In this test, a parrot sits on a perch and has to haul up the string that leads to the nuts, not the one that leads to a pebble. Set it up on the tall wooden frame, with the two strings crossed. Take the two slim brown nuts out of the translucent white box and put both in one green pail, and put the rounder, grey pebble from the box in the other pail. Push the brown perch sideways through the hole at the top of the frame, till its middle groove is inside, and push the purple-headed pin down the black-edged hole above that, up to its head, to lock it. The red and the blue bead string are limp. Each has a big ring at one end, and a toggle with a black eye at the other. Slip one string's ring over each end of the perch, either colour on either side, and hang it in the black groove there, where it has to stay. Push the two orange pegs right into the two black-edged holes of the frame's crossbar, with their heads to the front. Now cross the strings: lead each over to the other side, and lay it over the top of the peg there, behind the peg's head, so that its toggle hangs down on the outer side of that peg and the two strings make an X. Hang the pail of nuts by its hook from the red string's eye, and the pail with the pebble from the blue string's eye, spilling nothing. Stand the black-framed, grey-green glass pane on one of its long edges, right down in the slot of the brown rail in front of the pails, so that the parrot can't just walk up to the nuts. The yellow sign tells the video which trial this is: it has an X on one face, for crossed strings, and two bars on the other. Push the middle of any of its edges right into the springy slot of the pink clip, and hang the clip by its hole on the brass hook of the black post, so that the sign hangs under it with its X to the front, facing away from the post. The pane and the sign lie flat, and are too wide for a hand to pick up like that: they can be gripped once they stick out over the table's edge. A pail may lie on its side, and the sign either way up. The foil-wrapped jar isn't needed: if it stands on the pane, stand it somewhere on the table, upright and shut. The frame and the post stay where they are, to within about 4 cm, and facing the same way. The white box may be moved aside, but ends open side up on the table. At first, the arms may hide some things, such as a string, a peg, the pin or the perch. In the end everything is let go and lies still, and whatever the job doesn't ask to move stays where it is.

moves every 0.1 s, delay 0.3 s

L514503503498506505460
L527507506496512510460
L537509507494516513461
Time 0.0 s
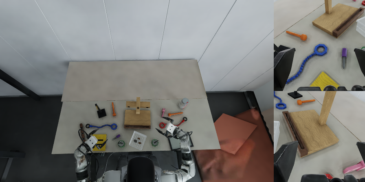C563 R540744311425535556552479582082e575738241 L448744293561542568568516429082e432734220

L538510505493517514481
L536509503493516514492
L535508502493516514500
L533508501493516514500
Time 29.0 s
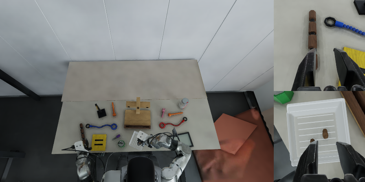C563 R510763287454585526548500588025e569724266 L412764288479556580596496528022e442741213

L494504494497499502500
L495503494497499502500
L495502494497499502500
L495503494497499502500
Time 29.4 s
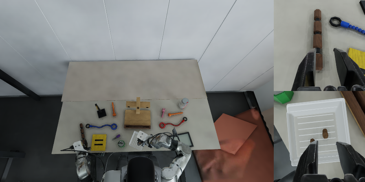C563 R510763287454585526548499588025e569724266 L410765288477557579595496531022e442742213

L496502495497500502500
L498502497
L499501498
hold
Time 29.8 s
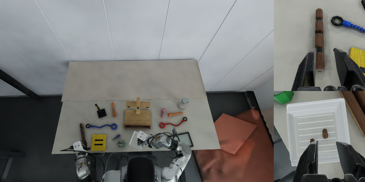C563 R510763287454585526548499588025e569724266 L409765287476557578595497531022e441741213

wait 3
R498510502
R496518504
R497519507
R497517507
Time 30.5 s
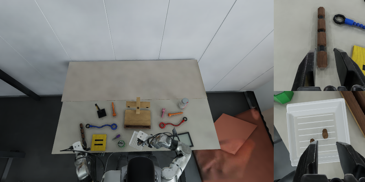C563 R510763287453585525548500588025e569725265 L409766287475558578595499531022e441741213

R496514505
R495514504
R496511504
R498507503
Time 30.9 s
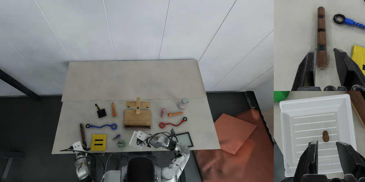C563 R509769288453585525548500588025e568727265 L409766287475558578595499531022e441741213

R498507502
R498508501
R497509502
R497509502
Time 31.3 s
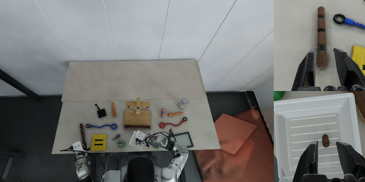C563 R507772289454585525548500588025e566729265 L409766287475558578595499531022e441741213

R497506502
R499504501
hold
hold
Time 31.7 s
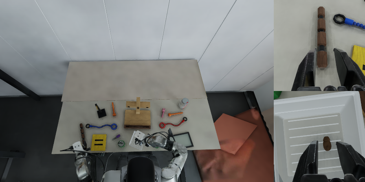C563 R506774290454585525548500588025e565730265 L409766287475558578595499531022e441741213

hold
R500501500500501500482
R500501500500501500482
R501501500500500499491
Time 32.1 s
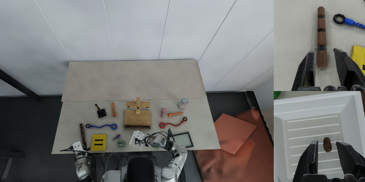C563 R506775290453585525548500588025e565730265 L409766287475558578595499531022e441741213

R502501501
hold
hold
hold
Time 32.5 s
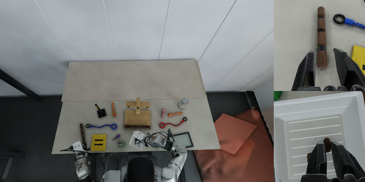C563 R506775289453584525548500588009e565731265 L409766287475558578595499531022e441741213

hold
R503496499
R505491498
R508483496
R506475493
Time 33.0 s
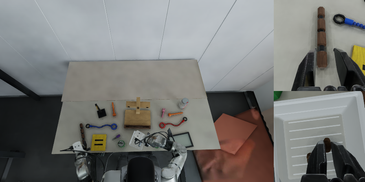C563 R506775290453585525548500588009e565730265 L409766287475558578595499531022e441741213

R504466492500499504500
R504461490500498504500
R490464489499492506500
R477470489498485508500
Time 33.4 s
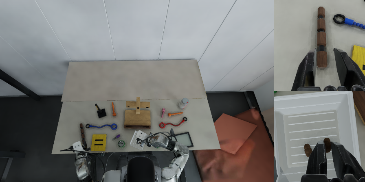C563 R511770289457586526549498587009e567728265 L409766287475558578595499531022e441741213

R470478490497480510500
R472483492498479510500
R475488495500479510500
R474490496500478511500
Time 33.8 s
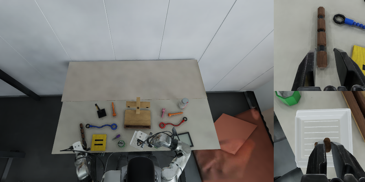C563 R508760286449584520539501592009e568723267 L409766287475558578595499531022e441741213

R476493496500477511500
R476494497500477511500
R477496498501476510500
R477497498501476510500
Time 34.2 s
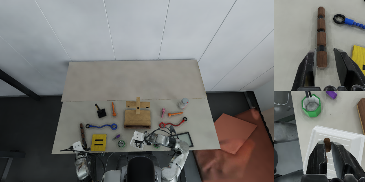C563 R500756284438578504515506599009e565721270 L409766287475558578595499531022e441741213

R478499500501476510500
R479500500501477510500
R485499501502484508500
R488499501502486507500
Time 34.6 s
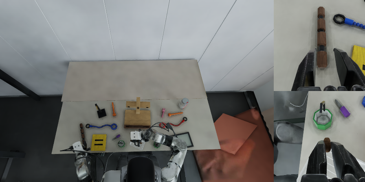C563 R493756284431571486488507599009e562721272 L409766287475558578595499531022e441741213

R488498501501486506500
R487498500501485506500
R491497501501489505500
R492497501501490505500
